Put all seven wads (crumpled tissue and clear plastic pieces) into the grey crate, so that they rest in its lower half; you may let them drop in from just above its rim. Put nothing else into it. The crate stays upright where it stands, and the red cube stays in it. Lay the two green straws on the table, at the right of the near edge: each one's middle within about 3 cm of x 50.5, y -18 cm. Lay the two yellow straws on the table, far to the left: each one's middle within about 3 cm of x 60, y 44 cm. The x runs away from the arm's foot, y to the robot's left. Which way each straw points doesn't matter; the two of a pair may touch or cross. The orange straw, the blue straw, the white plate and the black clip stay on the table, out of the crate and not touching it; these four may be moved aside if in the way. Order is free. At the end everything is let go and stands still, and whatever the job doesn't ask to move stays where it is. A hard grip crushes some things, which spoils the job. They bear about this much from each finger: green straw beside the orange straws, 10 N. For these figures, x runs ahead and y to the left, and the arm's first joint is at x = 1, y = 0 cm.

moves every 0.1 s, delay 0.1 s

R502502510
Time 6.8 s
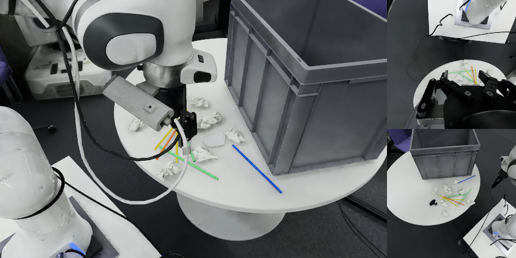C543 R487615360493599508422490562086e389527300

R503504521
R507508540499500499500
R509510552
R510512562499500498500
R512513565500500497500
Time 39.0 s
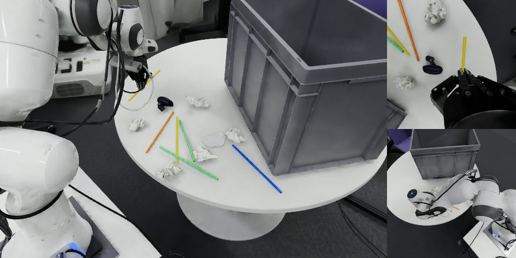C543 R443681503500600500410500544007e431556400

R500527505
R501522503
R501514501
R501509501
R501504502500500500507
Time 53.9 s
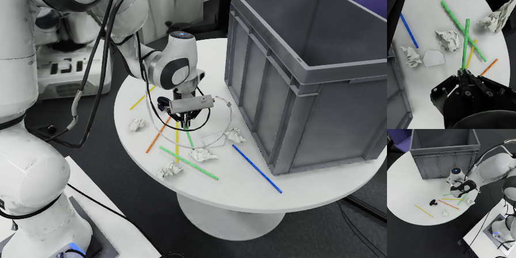C543 R494676435500600500403500477007e444529369

R521499476500522500500
R522498472500530500500
R522497473500532500500
R520497476500532500500
R517498479500532500500
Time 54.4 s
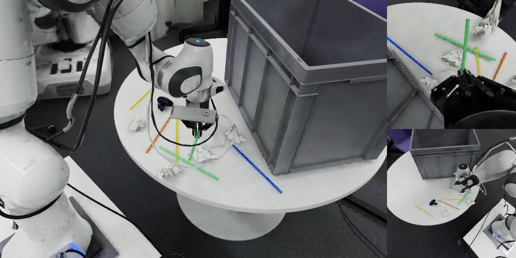C543 R506676422500600500404500527007e446529366

R516498479500532500500
R516498480500531500500
R516498480500531500500
R515498480500532501500
R515499481500532501500
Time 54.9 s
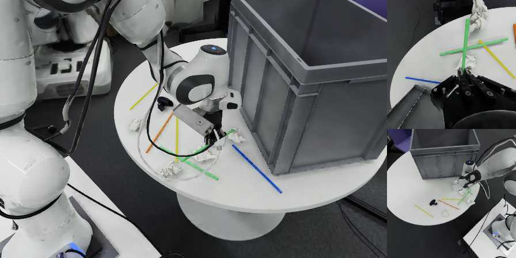C543 R516675411501600500437501578007e447528365

R516499481500532500500
R517499482500532500500
R518499481500532500500
R518499480500532501500
R519501478500532501500
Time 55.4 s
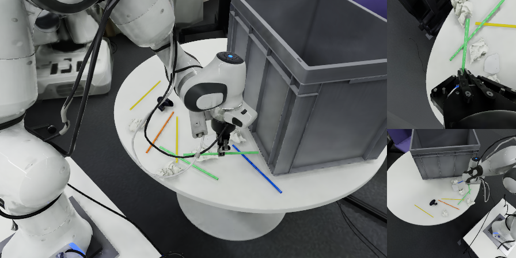C543 R525674399500600500495500600007e449529364

R520503477500532500500
R522513476500531500500
R521522477500530500500
R516531485500518500500
R509533494500507500500
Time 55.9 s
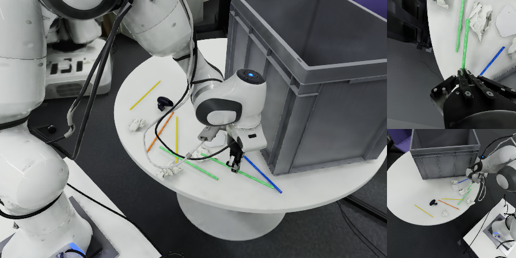C543 R536681386500600499550501587007e455534367

R503528501501503500500
R502523501
R501515501
R500511502
R500505501501500500506
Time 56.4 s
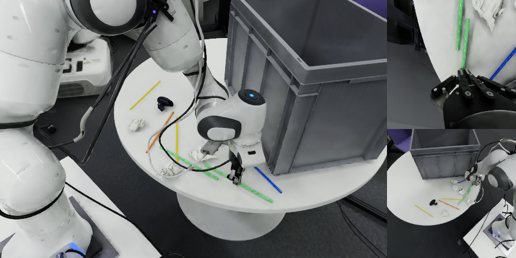C543 R537693385500600499554501584007e461541372

R500502501501500500506
R500500501501500501505
hold
hold
hold
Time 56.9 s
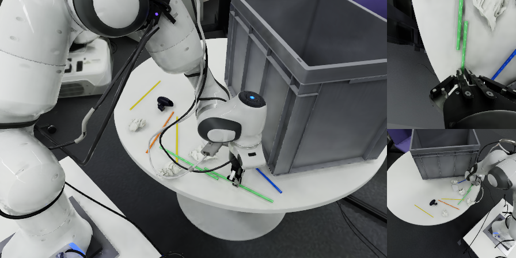C543 R537694385500600499554501584013e462542372

R499491501
R500481500
R497462502500495500540
R494451503500490500540
R480456517500480500540
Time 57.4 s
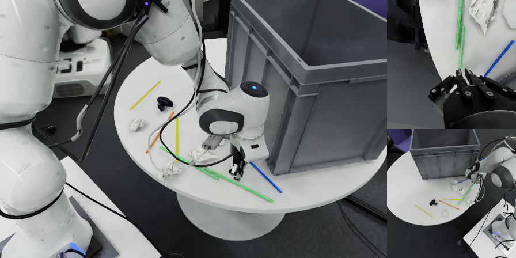C543 R538684386500600500549500587021e458537369

R469468528499472501540
R463489536499469500540
R465499536499469500540
R468504533500471499533
R467503535500473499524
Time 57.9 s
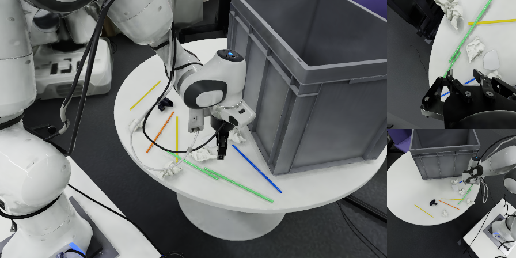C543 R522673403500600500497500600066e447528364

R470504531500480500515
R476506524500487500506
R488509513500494500500
R494511507
R499507502
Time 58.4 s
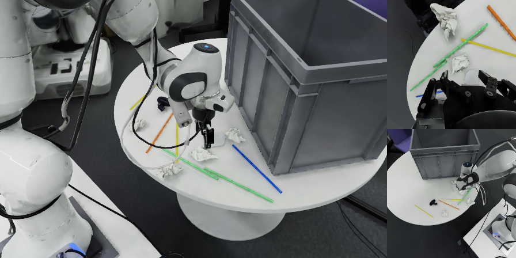C543 R509676416500600500470500595086e444528367

R500501502
hold
hold
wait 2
R499507499
R499515499
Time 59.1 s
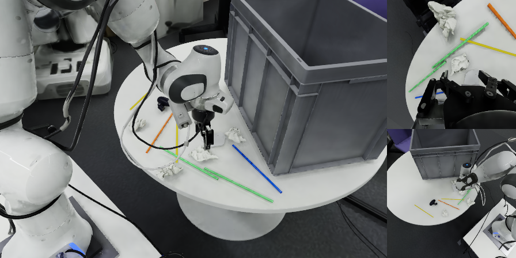C543 R509678417500600500470500595086e445530369

R500527499
R501533500
R501529501
R502523502
R501514503500500500460
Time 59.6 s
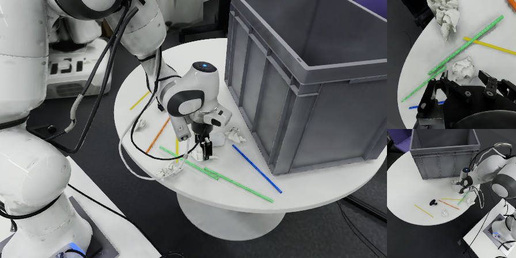C543 R509691416500600499470500595086e450536375

R501511502500500500460
R501506502500500500460
R501502501501500499460
R501501500500499500460
R500501500500499500460
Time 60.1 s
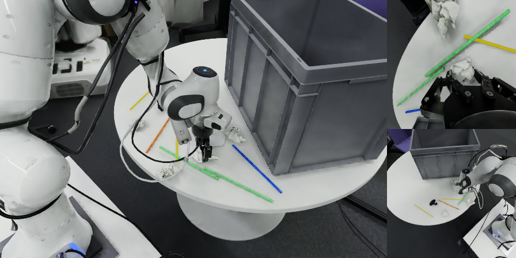C543 R509694416500600500470500595064e451538376

R500494500500500500460
R500487500
R499472499
R498462499
R499463499
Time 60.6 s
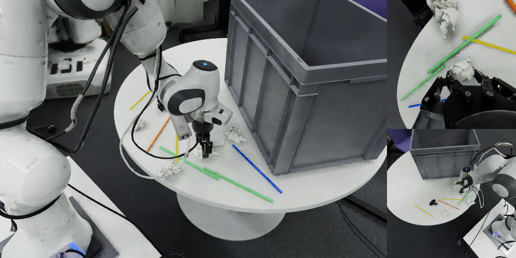C543 R509686417500600500470500595064e449534373

R499472498
R500489498
R499498499
R499502499
hold
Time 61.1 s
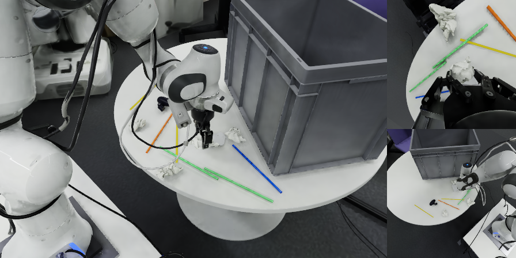C543 R509677416500600500470500595064e444528367

hold
R501490500
R501479500
R502458501501501499490
R503446500
R507438499502502497490
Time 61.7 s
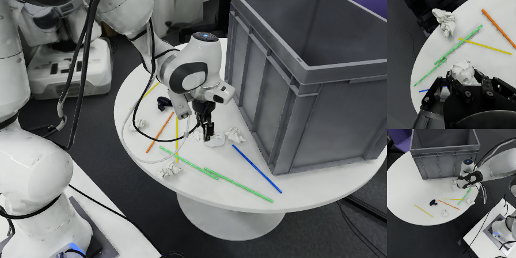C543 R510665417501600501470499596064e441524360

R510436500502503495490
R513435502503503494490
R514436503503504494490
R519436503504504493490
R520438503505504493490
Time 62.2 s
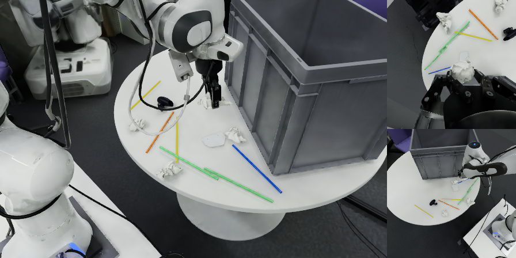C543 R518631419512599507476496597063e432517340

R522439504506505493490
R525439505505505493490
R529441506505505492490
R531442507505505492490
R535446507506504493490
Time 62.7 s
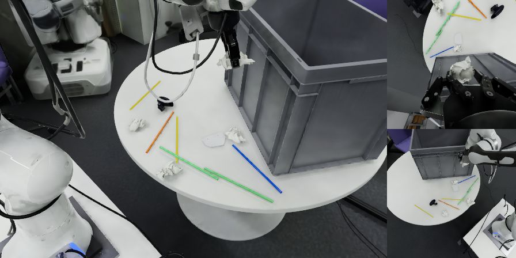C543 R532598422528595517484487598063e428516331

R538448508506504494490
R547455511506504494490
R552461513505504494490
R559474515505503495490
R563484515505502495490
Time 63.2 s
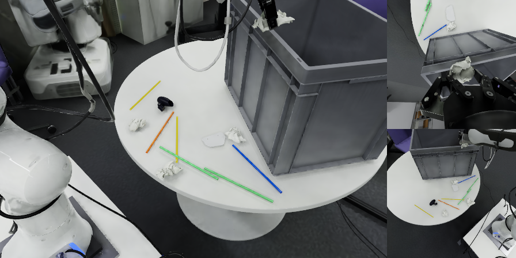C543 R553574426540588524489479597063e432516337

R562502515504502496490
R558514515503501497490
R545519513
R536518509
R520513506501500500523
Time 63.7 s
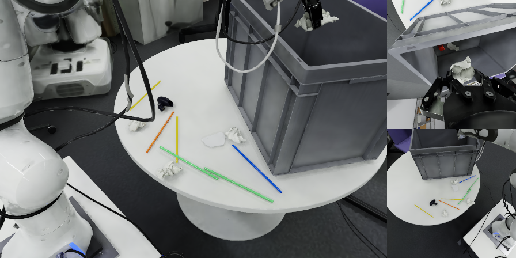C543 R584578433547584527491474596063e449526358

R513509504501500500523
R506503502500499500523
R502500501500499500516
R500499501500500501507
hold
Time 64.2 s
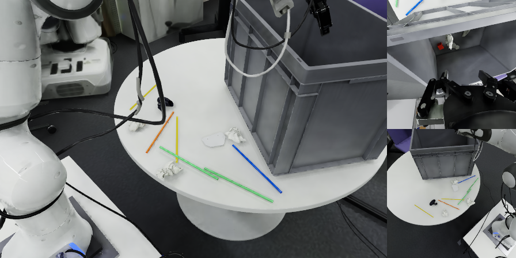C543 R589581434547584528491474596086e453530362

hold
hold
R491495498
R482490496
R462486489
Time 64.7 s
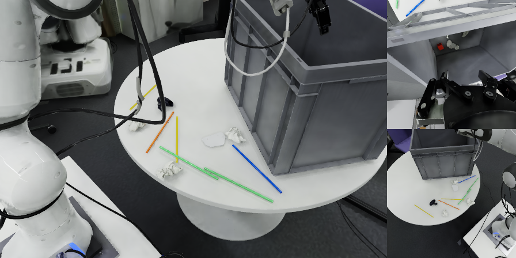C543 R588580434546584528491473596086e451529360

R450487485500501501500
R439499482500504504500
R437509481500506506500
R440523481499507507500
R442530482499507508500
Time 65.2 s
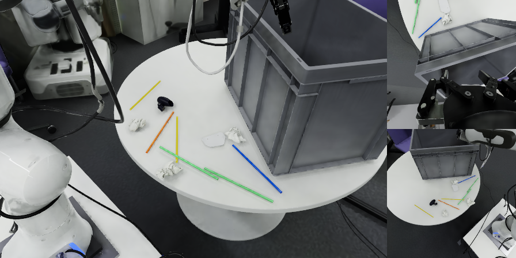C543 R560579427542587525499473596086e436518342

R447540483498508509460
R450543484499508509460
R454547485498509509460
R457548486498510509460
R461551488498510510460
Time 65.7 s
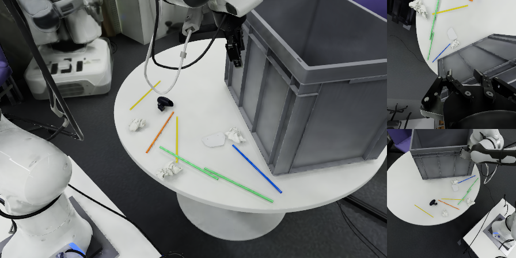C543 R535598420530594518516476596064e428515330

R463553488498510510469
R465555488498510509478
R467556490497510508488
R469558492497510508500
R471558492497510508500
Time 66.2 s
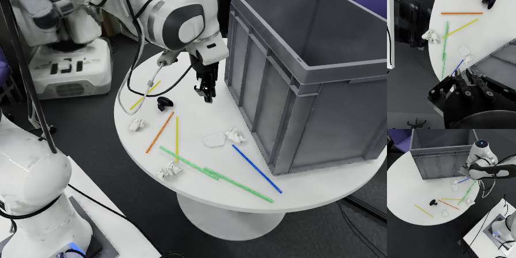C543 R513630413513599508540487591022e428516332

R473559492497509507500
R474560493497508506500
R478558495497506505500
R481556496498505504500
R487547497499503503500
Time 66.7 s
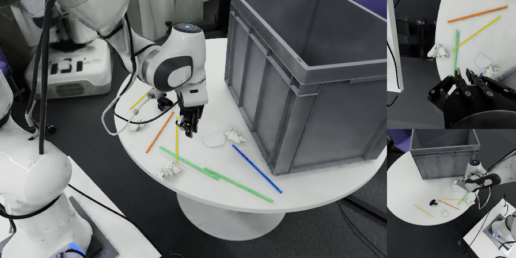C543 R499662408502600500554499584022e435518347

R490539498
R495525500
R498517500
R500507500
hold
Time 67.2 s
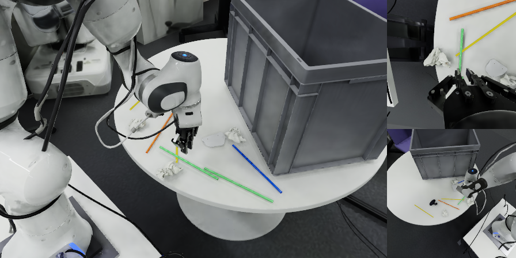C543 R496677407500600499556501583022e440523359

hold
hold
hold
R499508500
R499516500
R501527500
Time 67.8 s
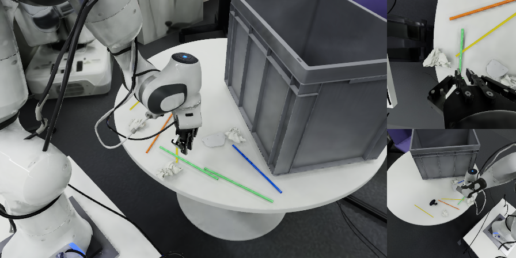C543 R496679407499600500556501583022e441524361

R502530501
R502526501
R501520502
R501512501
R501509501
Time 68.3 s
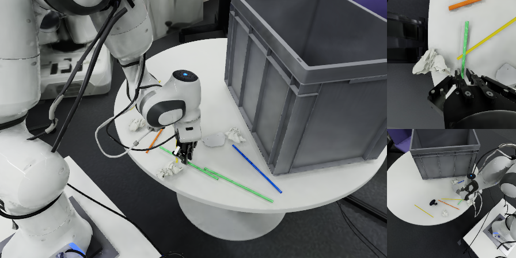C543 R496691407499600499556501583022e447531369

R501505501500500500484
R501504501500500500485
R501502501500500499487
hold
R501494500
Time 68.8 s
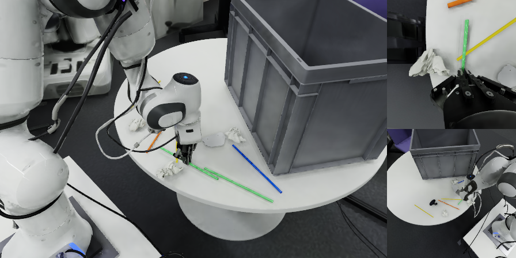C543 R496693408500600500556501583007e448532370

R501487499
R500471499
R498461499
R498463499
R499471498
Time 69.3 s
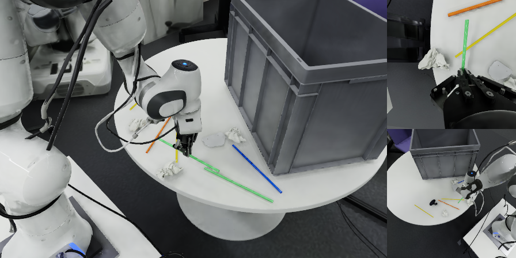C543 R496681408500600500556500583007e442526364

R501488497
R500497499
R499502499
hold
hold
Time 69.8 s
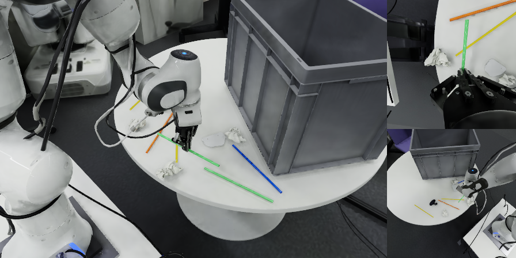C543 R496676408500600500556500583007e440523358

R509500497
R518500493
R534499488
R542499485
R551498482500499501500
R555498480
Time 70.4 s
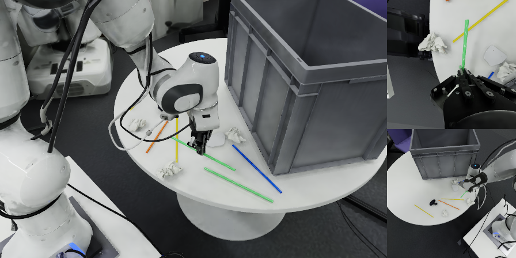C543 R511675402501600500556500583007e444525359

R554501481500498501500
R549504483
R537517489
R529526492
R516532497
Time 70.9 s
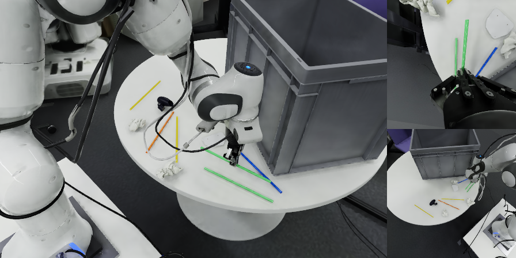C543 R535679392500600499554501584007e456532362

R510530499
R503524501
R502520501
R501513502
R501509502
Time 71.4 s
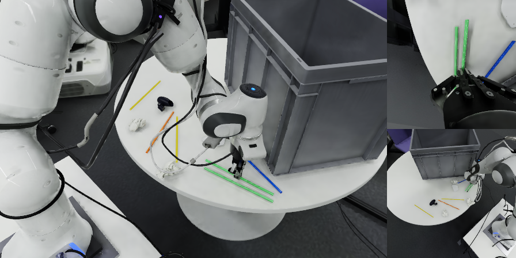C543 R539692391500600499554501584007e465541367

R501504501501499500506
R501502500501499500506
R501500500501500500505
hold
hold
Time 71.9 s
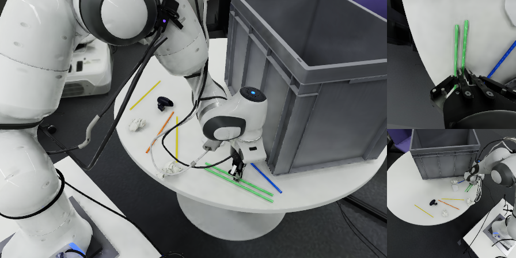C543 R539694390500600500554500584013e466542368

hold
R500490501
R500481501
R496463500499499501540
R492452498499498501540
R471456499499493500540
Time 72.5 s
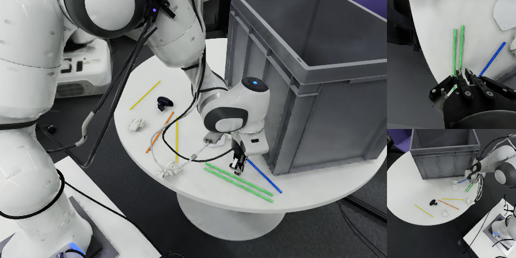C543 R539684391500600500552500585021e461536364

R452467499499488500540
R437488499499485499540
R437498500500483499540
R437504498500482500534
R437503500500483500524
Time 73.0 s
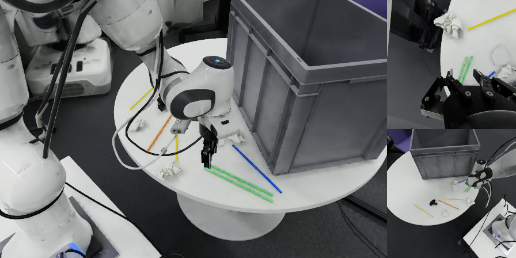C543 R512673392500600500528501596066e444523353

R441500501500485499515
R444501500500488499506
R456504500500492500500
R465506501500495500500
R481508501
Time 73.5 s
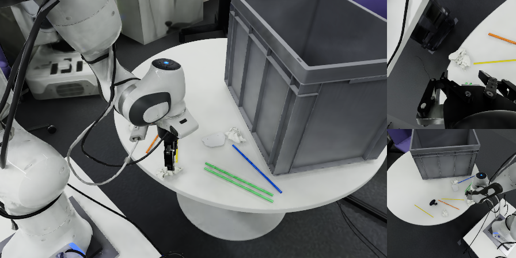C543 R484675393500600499505501600086e434518346

R488510500
R497506500
R499503500
hold
hold
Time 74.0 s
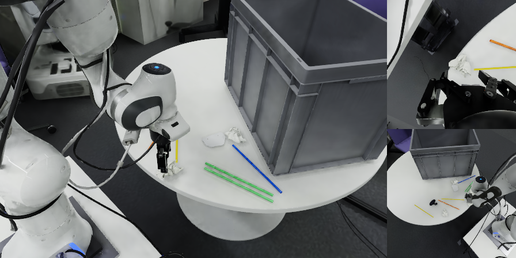C543 R479677393500600500504500600086e435519348

hold
R497504497500486500500
R495508495500472500500
R496517495500472500500
R498523496500475500500
R500531499500487500500
R501534501
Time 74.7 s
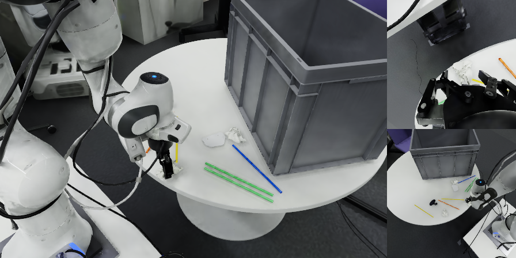C543 R477685391500600499463501593086e438521354

R501527502501500500460
R501517502501500500460
R501505500500500500460
R500502501500499500460
R499501501500500500460
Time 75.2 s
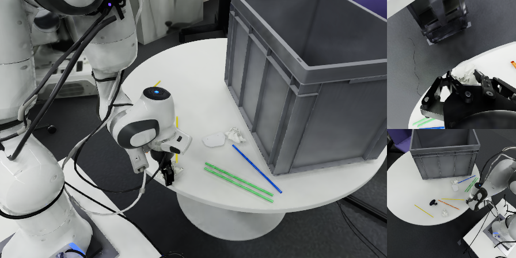C543 R477694391500600500462500592059e446527363

R500501500500500500460
R500494500500500500460
R500488500500500500460
R499472500500500500460
R499462499
